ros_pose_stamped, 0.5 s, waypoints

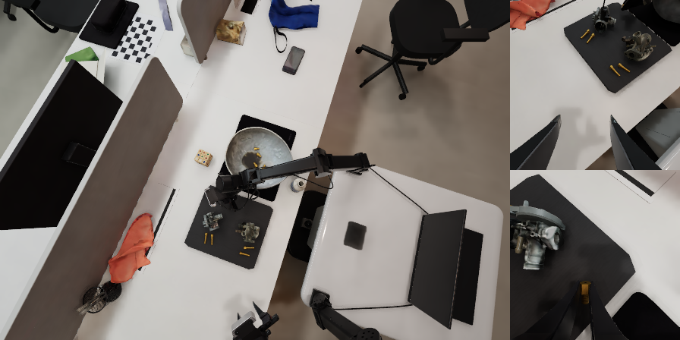R 534 45 50, 42 42 -80, 69 -72 -1, 14. L 286 377 168, 54 -39 -74, -58 -81 0, 59. Camera 378 61 967, 6 -19 -98, -94 -34 1
right_pose: {position: {x: 0.5343, y: 0.0453, z: 0.0496}, orientation: {x: -0.881, y: -0.353, z: -0.290, w: 0.125}}
right_gripper: {position: 0.0139}
left_pose: {position: {x: 0.2863, y: 0.3771, z: 0.1683}, orientation: {x: 0.889, y: -0.286, z: 0.341, w: 0.109}}
left_gripper: {position: 0.0594}

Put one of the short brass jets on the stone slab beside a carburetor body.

right_pose: {position: {x: 0.5495, y: 0.0615, z: 0.0449}, orientation: {x: -0.859, y: -0.371, z: -0.324, w: 0.138}}
right_gripper: {position: 0.0000}
left_pose: {position: {x: 0.2864, y: 0.3772, z: 0.1685}, orientation: {x: 0.889, y: -0.285, z: 0.341, w: 0.109}}
left_gripper: {position: 0.0602}
